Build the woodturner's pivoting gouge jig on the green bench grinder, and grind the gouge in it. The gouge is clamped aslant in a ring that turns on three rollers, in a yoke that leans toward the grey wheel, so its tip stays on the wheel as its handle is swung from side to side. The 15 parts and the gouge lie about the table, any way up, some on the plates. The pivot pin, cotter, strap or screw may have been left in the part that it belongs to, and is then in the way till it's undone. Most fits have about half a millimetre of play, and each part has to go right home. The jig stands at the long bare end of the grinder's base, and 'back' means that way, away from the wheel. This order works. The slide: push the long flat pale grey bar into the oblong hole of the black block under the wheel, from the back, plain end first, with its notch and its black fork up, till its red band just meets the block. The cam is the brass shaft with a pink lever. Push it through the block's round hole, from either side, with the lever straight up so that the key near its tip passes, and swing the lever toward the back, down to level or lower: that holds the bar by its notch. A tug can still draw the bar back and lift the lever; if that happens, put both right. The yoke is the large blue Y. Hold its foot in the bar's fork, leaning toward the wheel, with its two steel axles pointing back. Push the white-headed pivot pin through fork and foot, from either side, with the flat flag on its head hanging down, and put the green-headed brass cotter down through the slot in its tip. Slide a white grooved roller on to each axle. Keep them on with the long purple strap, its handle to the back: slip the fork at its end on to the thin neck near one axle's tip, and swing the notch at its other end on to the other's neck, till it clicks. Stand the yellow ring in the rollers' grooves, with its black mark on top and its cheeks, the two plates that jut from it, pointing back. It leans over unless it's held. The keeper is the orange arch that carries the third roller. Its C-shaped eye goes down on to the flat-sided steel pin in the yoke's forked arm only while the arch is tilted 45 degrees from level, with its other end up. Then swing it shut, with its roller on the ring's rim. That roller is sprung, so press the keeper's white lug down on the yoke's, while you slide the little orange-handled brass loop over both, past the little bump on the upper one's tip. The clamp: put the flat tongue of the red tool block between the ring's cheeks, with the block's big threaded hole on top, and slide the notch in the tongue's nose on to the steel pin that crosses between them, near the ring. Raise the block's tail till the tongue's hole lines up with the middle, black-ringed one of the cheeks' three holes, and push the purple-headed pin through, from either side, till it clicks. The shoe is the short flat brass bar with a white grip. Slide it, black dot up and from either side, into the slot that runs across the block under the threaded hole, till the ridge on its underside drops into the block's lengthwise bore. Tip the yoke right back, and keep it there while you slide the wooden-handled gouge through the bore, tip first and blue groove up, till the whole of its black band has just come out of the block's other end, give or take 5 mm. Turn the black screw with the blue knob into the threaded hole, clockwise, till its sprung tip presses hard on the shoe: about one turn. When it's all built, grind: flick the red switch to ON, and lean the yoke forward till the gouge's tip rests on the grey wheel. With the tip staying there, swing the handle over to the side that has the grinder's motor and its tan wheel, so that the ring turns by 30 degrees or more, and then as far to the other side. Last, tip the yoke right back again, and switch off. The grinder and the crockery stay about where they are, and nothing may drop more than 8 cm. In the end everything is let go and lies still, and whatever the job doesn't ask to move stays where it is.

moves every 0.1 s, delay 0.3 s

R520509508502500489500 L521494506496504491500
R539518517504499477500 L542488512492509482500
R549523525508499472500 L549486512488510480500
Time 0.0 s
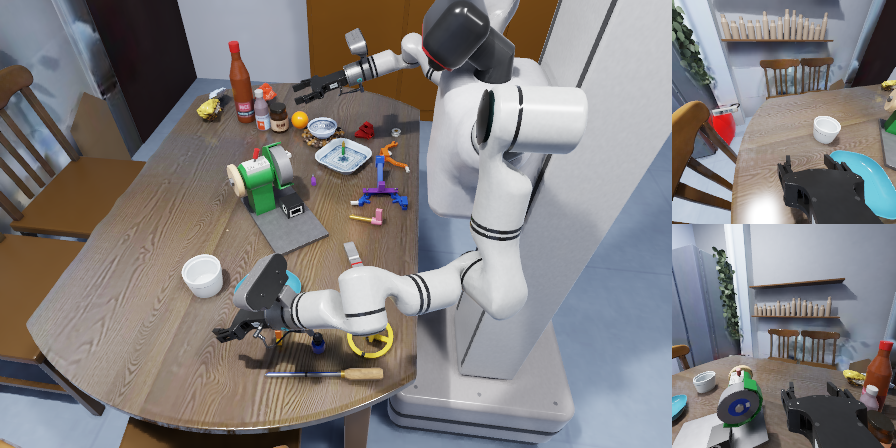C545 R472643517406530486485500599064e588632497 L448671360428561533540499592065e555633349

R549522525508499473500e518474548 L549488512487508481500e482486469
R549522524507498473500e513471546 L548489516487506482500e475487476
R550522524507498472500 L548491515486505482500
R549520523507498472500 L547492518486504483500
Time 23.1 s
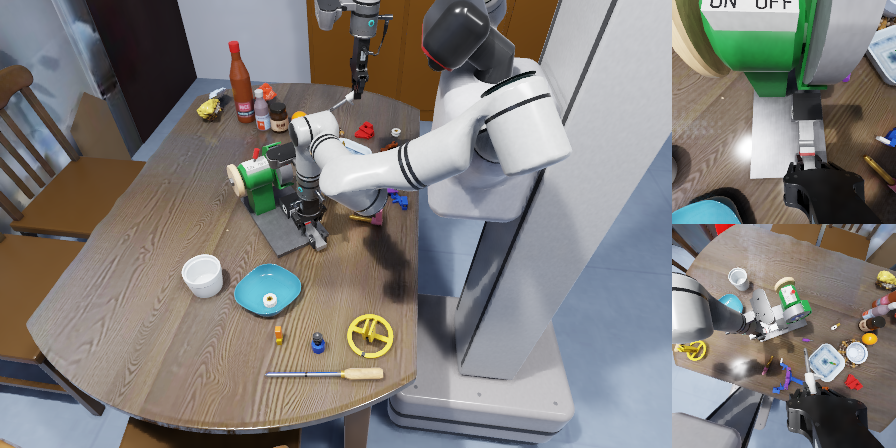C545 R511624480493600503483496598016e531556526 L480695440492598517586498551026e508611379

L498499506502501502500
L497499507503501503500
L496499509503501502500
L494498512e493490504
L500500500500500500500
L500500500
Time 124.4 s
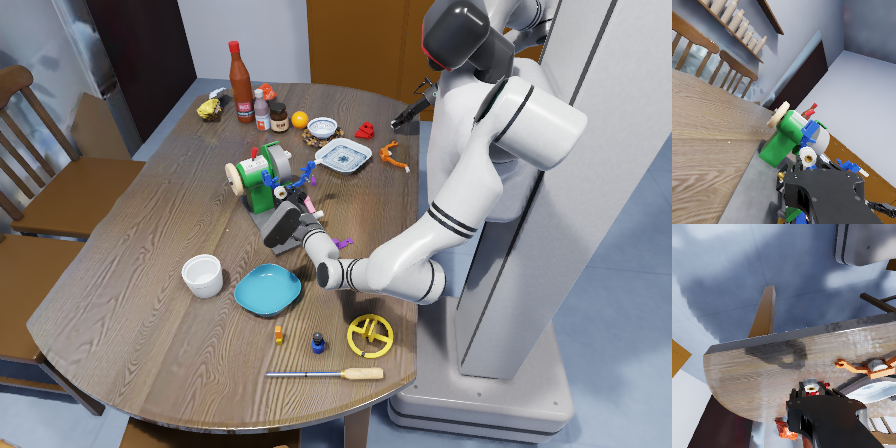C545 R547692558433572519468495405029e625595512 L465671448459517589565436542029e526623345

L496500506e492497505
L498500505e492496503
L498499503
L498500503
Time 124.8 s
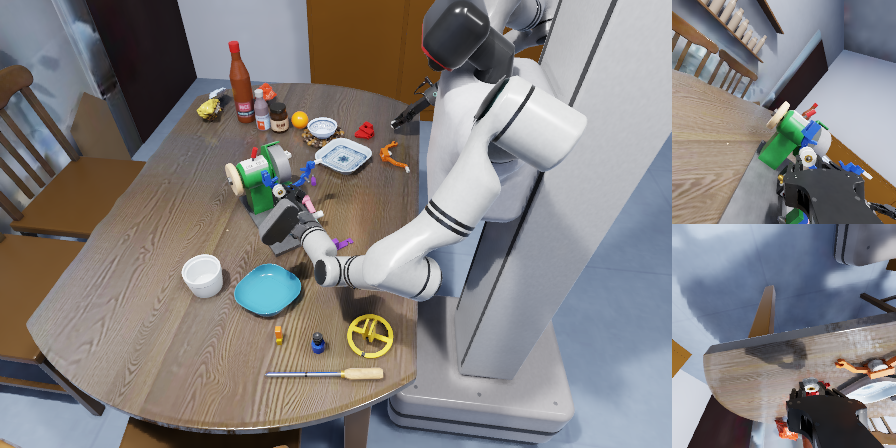C545 R547692558433572519468495405029e625595512 L464671450459517589565436542029e525622346

L499500502
hold
hold
hold
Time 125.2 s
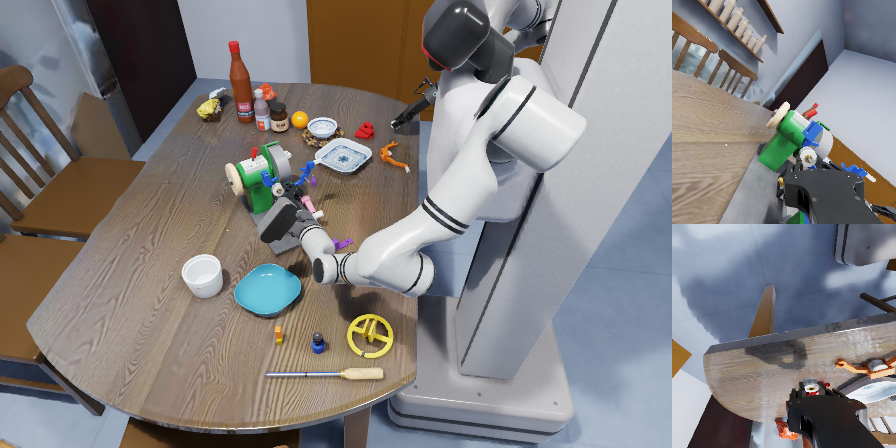C545 R547692558433572519468495405029e625595512 L463672451459517589565437542029e523622348

L500499500500500500514
L500499500500500500509
L500500500500499500507
hold
hold
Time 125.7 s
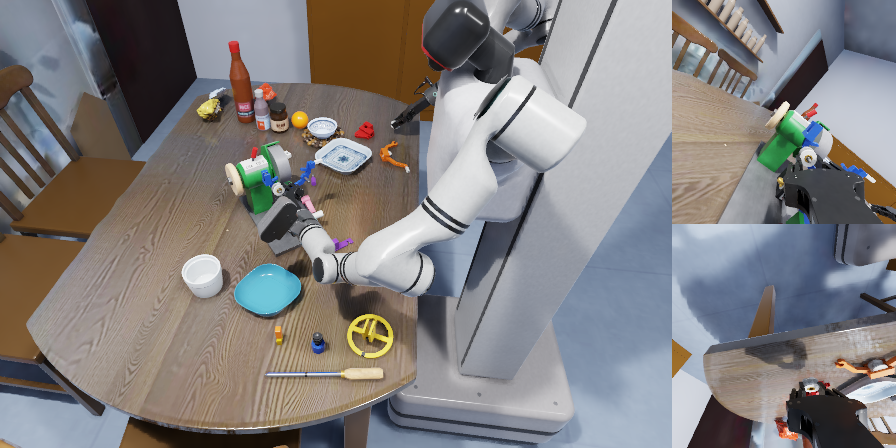C545 R547692558433572519468495405029e625595512 L463671451459517589565437542037e523622348

hold
hold
hold
hold
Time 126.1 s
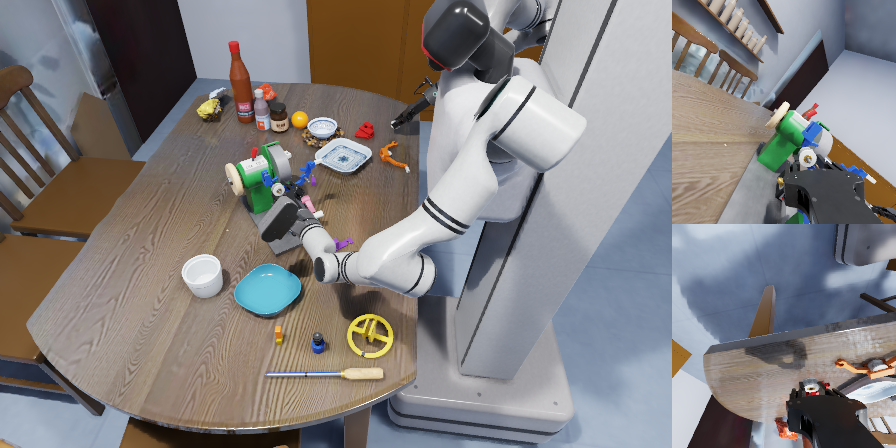C545 R546691557434573518471497404029e625592513 L463671451458517589565436542037e523621346

hold
R494496478507488495490 L501498490
R488492457514476490490 L503496481
R486490448514470489490 L495497473500500498500
R487489452514469490490 L489496472500499496500
R483489453511466493490 L480495474500499497500
R479489453508464496490 L478495478500499497500
R476492454506463497490 L481496484500499498500
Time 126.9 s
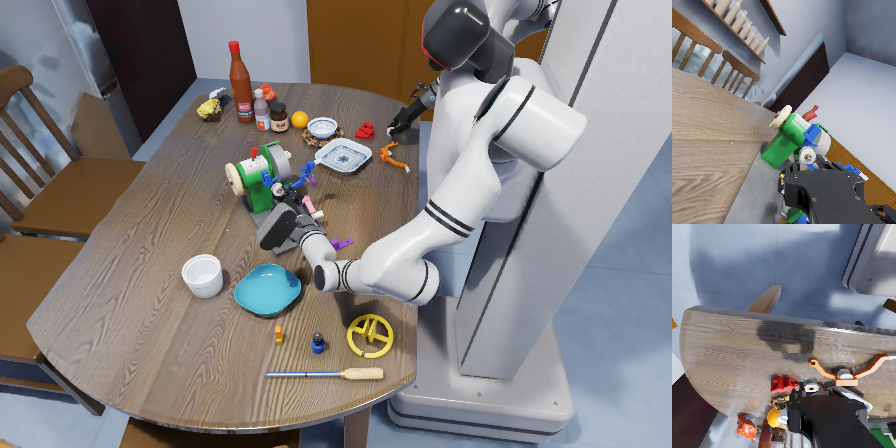C545 R541688538438578508506515401029e623585519 L462670442458518589562434543037e523619342

R475494451504463498490e459489535 L487496489
R471497453503463499490 L494498495
R470500454502464500490 L498499499
R466502457503467500490
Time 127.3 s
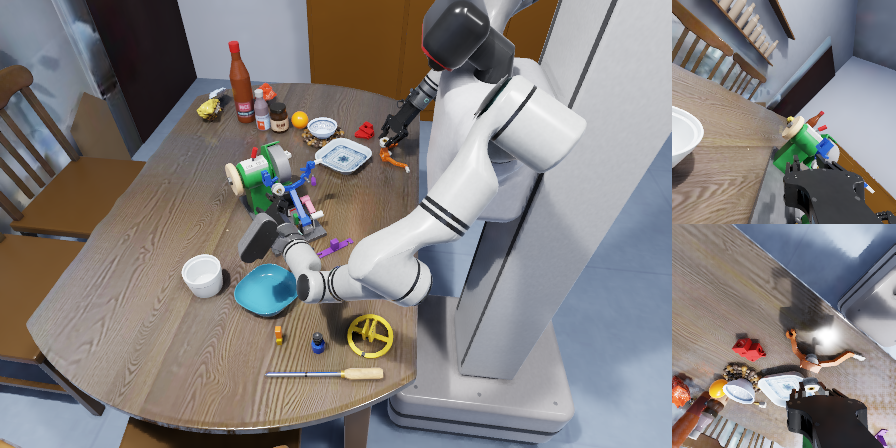C545 R531685515446582480560521422029e608578533 L454668435457519588558431543037e519615340

R466505457504470499490
R464504461509475499490
R464502465508478500490e380471496
R471496478506482503490e420477491
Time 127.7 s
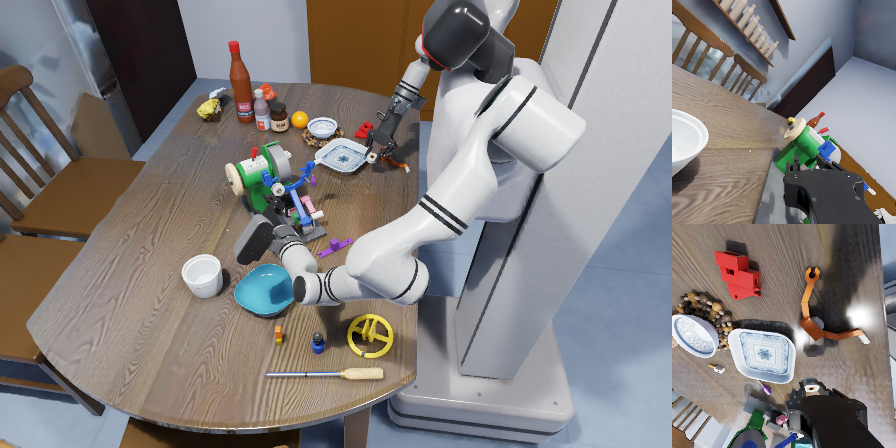C545 R521687499460583463585520452029e585576541 L454668435457519588559431543037e519615340

R477494492503493503490e461488492
R494499498
R502501499
hold
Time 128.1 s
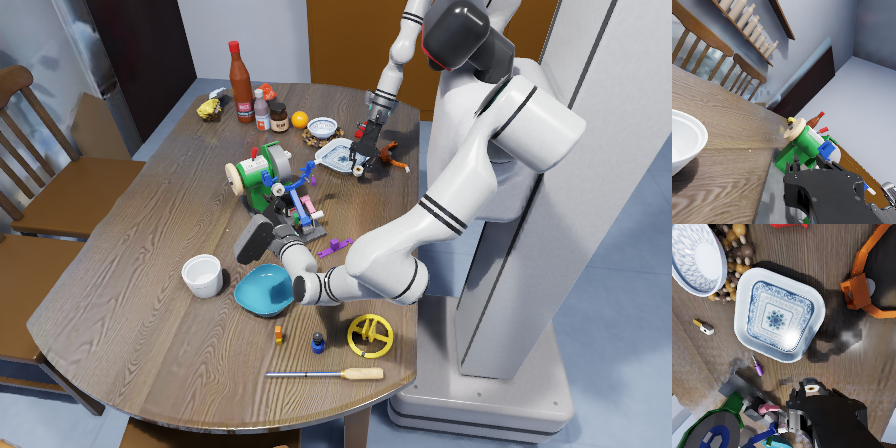C545 R512687490466586462593523470029e559572543 L454668435457519588559431543037e519615340

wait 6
R504495484490494498490
R508489469480489497490
R517489463476489495490e543552497
R518488454476490495490
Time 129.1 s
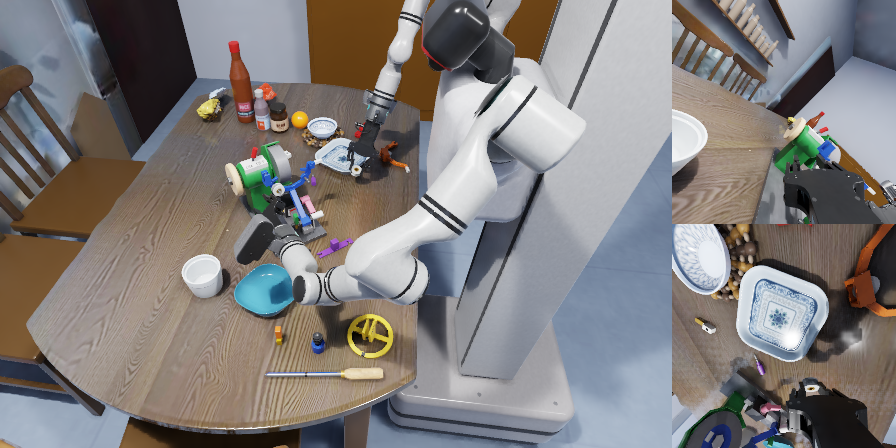C545 R510686487468584457594523475029e561576542 L454668435457519589559431543037e519615340

R502487450485488501490
R494489451492487505490
R485494453503487509490
R481500456511488511490
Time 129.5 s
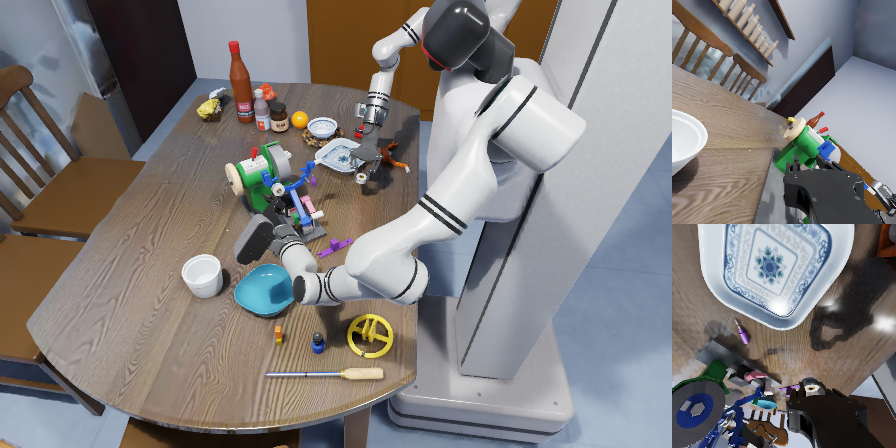C545 R515681469481569430598515488029e567590541 L454668435457519589559431543037e519615340

R474501465519489514490
R470503473524491515490
R464498479527490518490
R463502480532491518490e465541462
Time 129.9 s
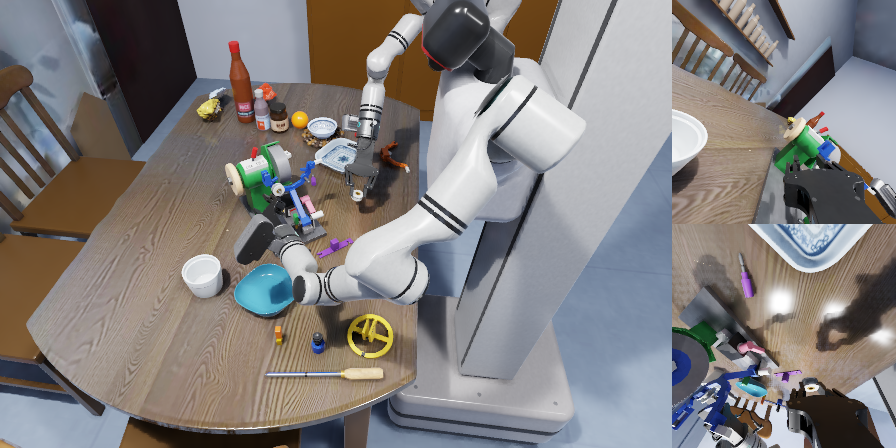C545 R511683454483576438597523502029e554590538 L454668435457519589559431543037e519615340

R452500485537495520490e454545446
R441493491538499523490e445537429
R452486492534499519490e446523421
R473488491530498511490
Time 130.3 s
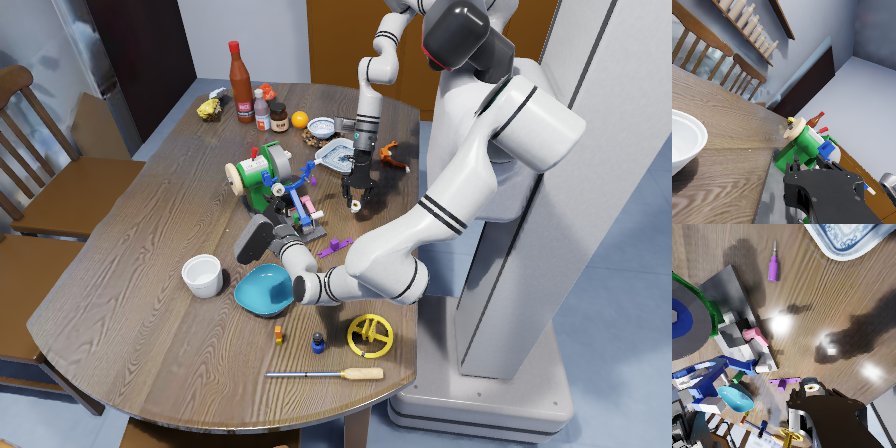C545 R506686450481591463593529523029e535591525 L454668435457519589559431543037e519615340

R483489497528499506490
R486486499527499505490e482502427
R487483500527500505490e492502429
R490482500527501504490
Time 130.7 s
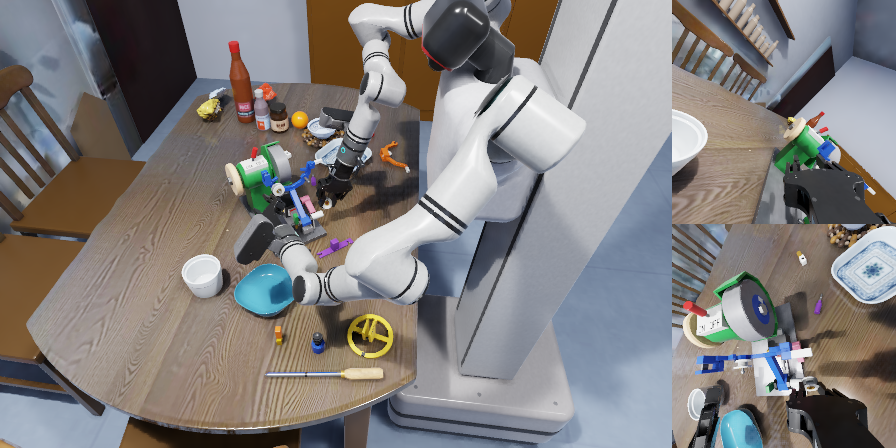C545 R490682450463593507587532537029e520598497 L454668435457519589559431543037e519615340

R492481499523501503490
R493482499520501503490
R495487500514501502490
R498491498509500502490
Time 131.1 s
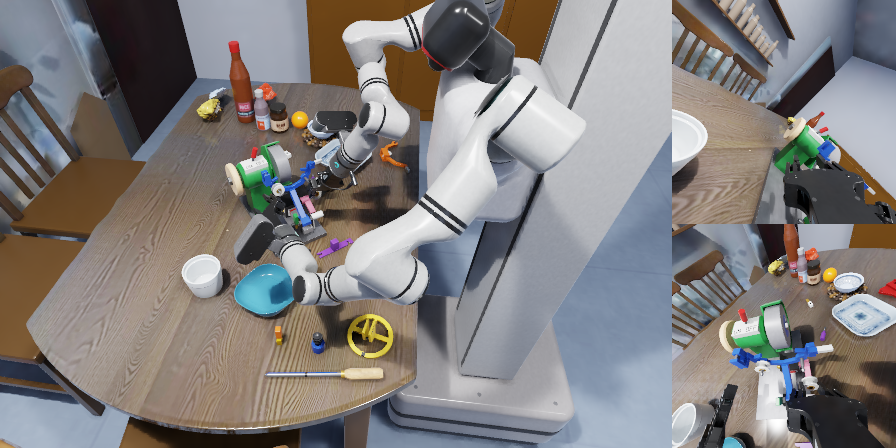C545 R485675452458581540586522545029e517597471 L454668435457519589559431543037e519615340

R499495499505500501490e502491485
R500498499e499491493
R498498499
R498498500
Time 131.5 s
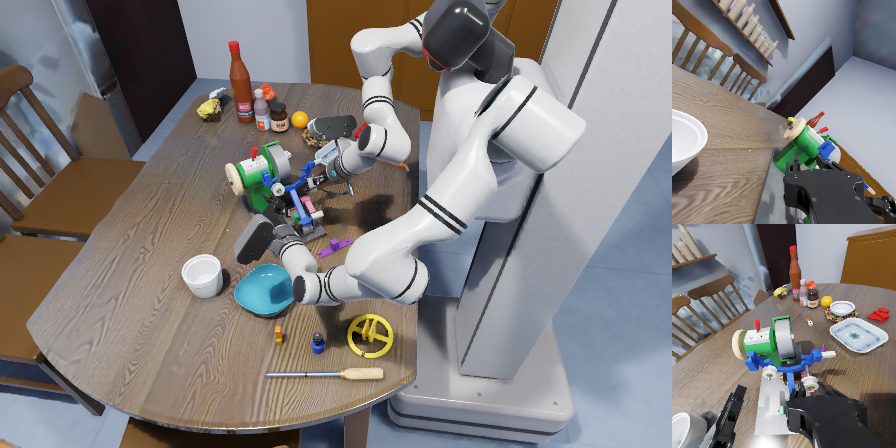C545 R484671452457573553586517548029e519595459 L454668435457519589559431543037e519615340

hold
hold
hold
hold
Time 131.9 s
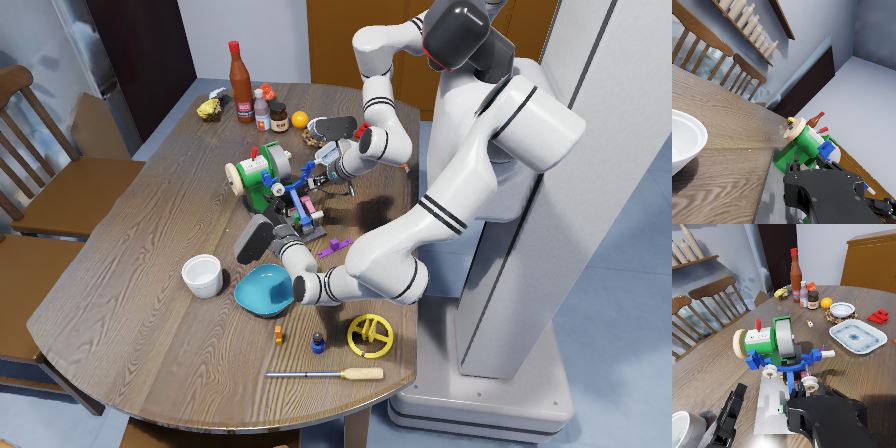C545 R483671452457573553586517548029e518593458 L454668435457519589559431543037e519615340

R498499503500501500490
R496500506500502500490
R496500506
R497501507
R497501507e495491504
R497501506e495489502
R500500500
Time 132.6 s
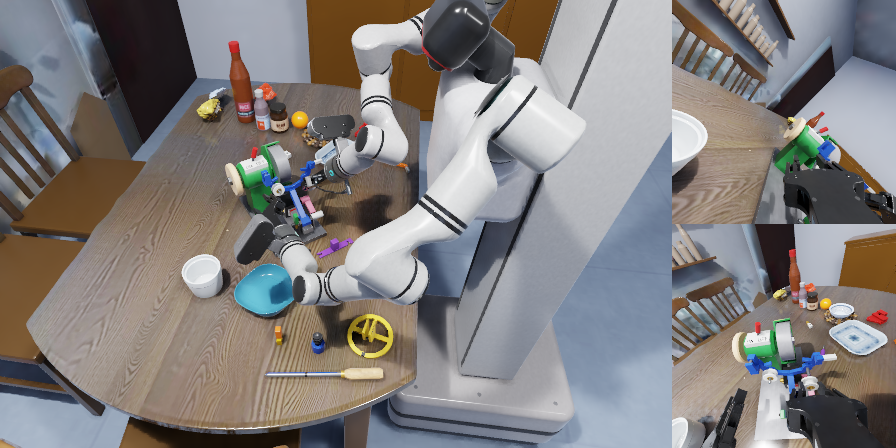C545 R482670454458573553587517546029e518592459 L454668435457519589559431543037e519615340

R500500500
R500500500
hold
hold
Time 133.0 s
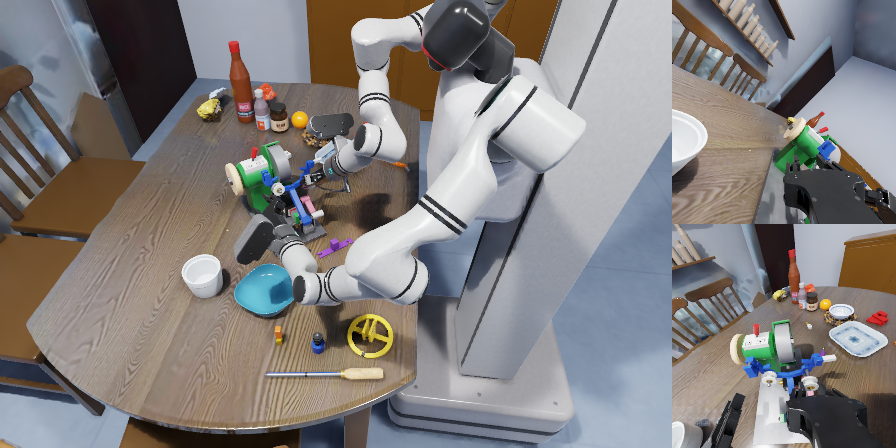C545 R482670455458573554587517546029e517590459 L454668435457519589559431543037e519615340

R499499502
R498499505
R498499505
R497500506
R496500507
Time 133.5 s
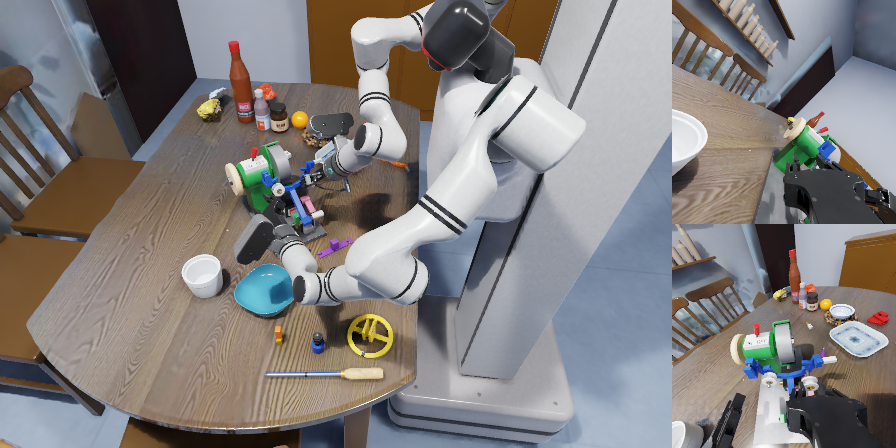C545 R482670455458573553587517546029e517590460 L454668435457519589559431543037e519615340

R497500506e498494501
R497500506e498494501
R496499506
R497500505
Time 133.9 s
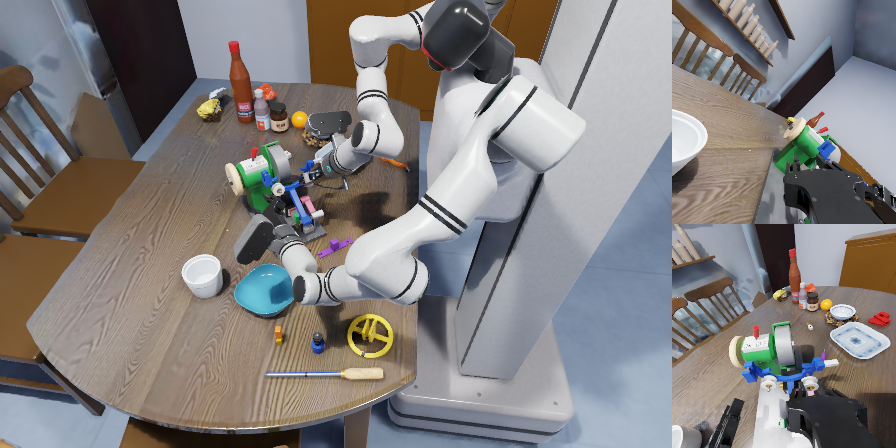C545 R481671457458573553587517546029e516589461 L454668435457519589559431543037e519615340

R498500505
R498500505
R498500504
R499500502
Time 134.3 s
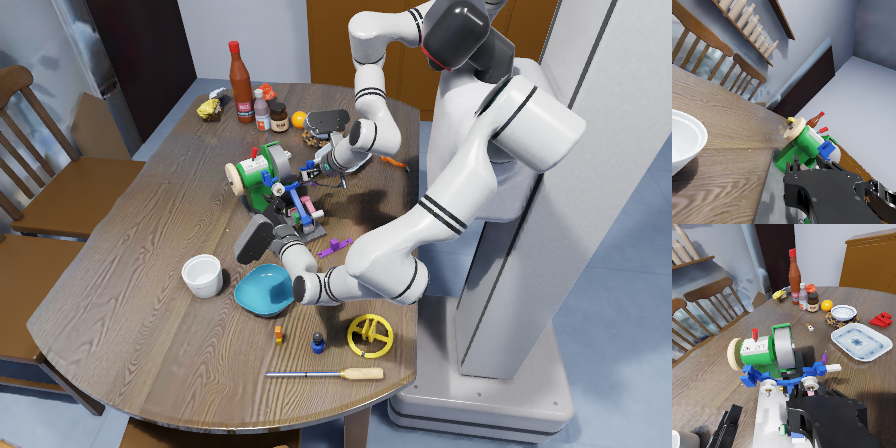C545 R480671459458573553587517546029e515588462 L454668435457519589559431543037e519615340

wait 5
R500499502
R499499502
R499499503
R498499504
R498499503
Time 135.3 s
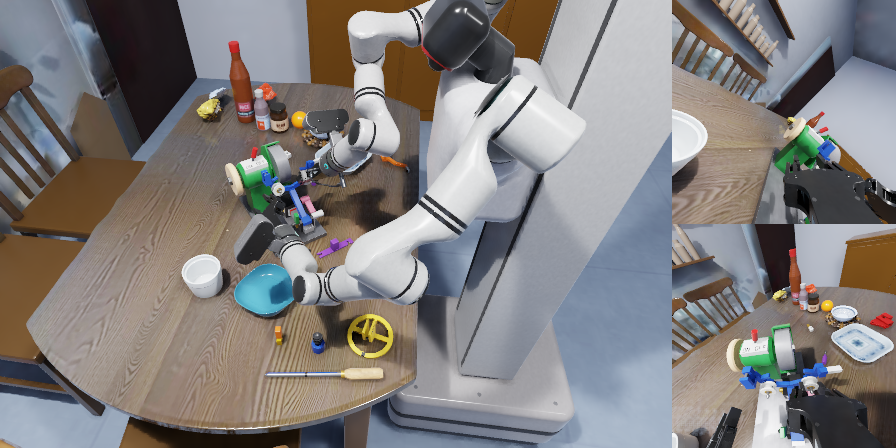C545 R480671459458573553587517546029e515588463 L454668435457519589559431543037e519615340

R499499503
R499499503
R499499503
R499499502
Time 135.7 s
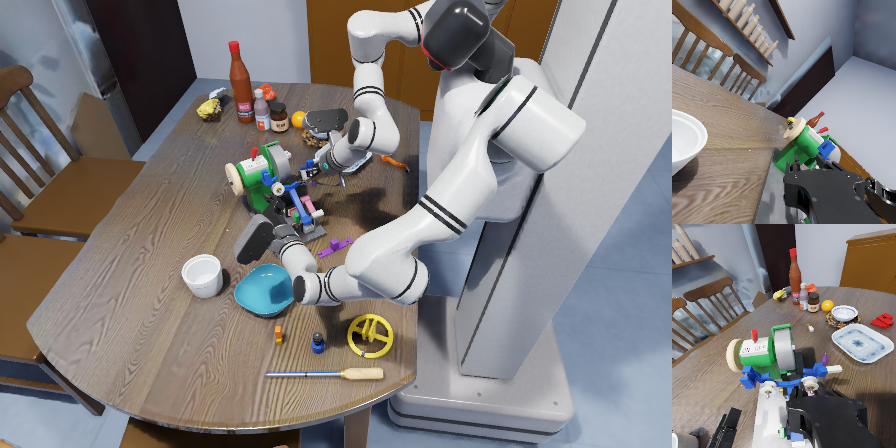C545 R479671459458574553587517547029e515588464 L454668435457519589559431543037e519615340

R499499502
R499499503
R499499502
R499498502
R499496502
R499496502
R499497502500500500490
R498497502
R497496502501499501490
R497496502502500502490
R496495503503501502490
R498496504503502502490
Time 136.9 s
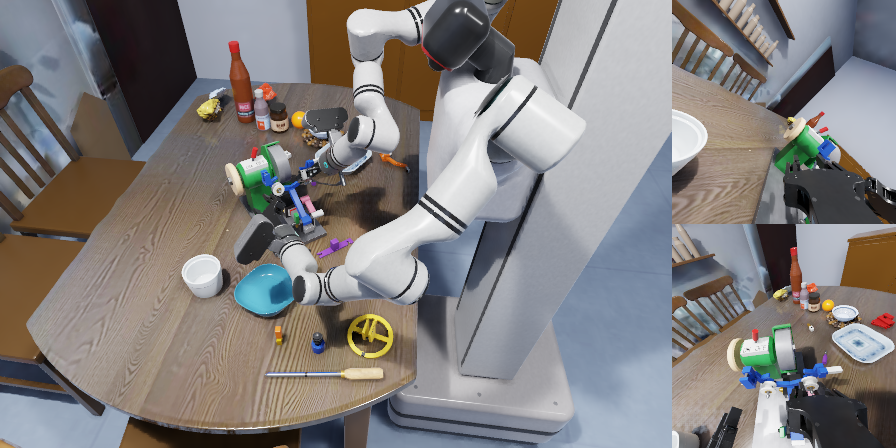C545 R479670459457574552587516547029e515588463 L454668435457519589559431543037e519615340

R500496505502503501490
R501497504501502500490
R501498503499502499490
R500499502499500499490
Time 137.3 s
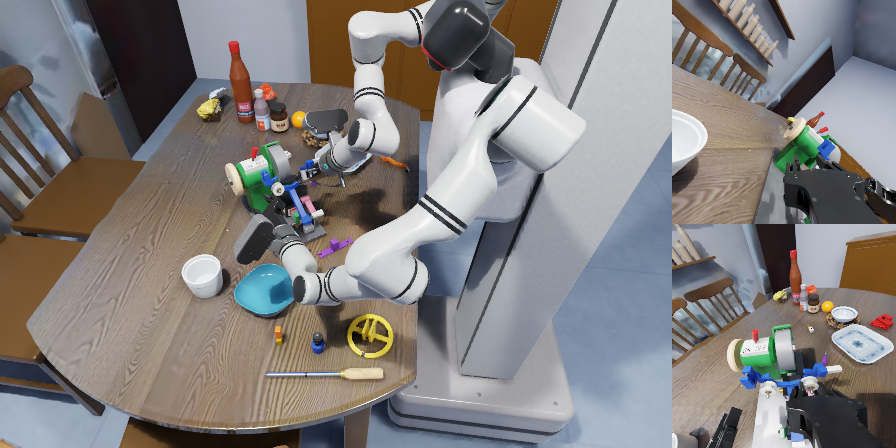C545 R479670459458573554587516546029e515588463 L454668435457519589559431543037e519615340

R499499502499499499490
R498498502500498500490
R496497501501498502490
R497496502
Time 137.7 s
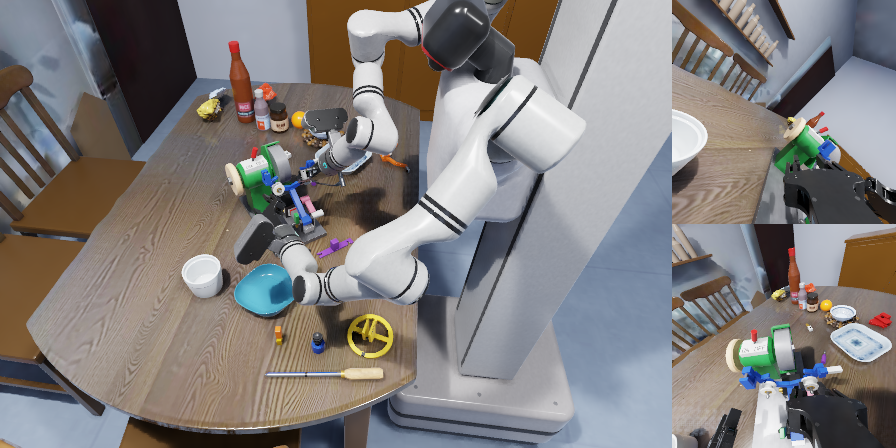C545 R480670459459575552587516547029e515588464 L454668435457519589559431543037e519615340

R497496503502501502490
R498497503
R499497502501502501490
R499497502
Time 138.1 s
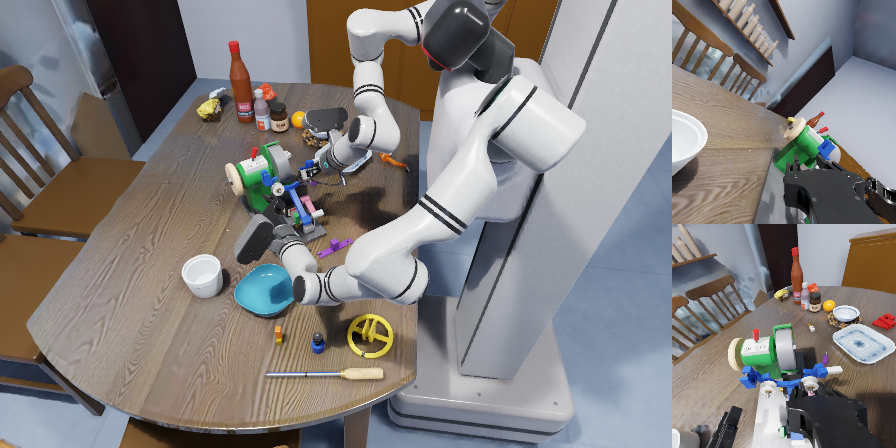C545 R479670459457574552587516547029e515588464 L454668435457519589559431543037e519615340

R499497503
R499497503
R499497502
R499497502
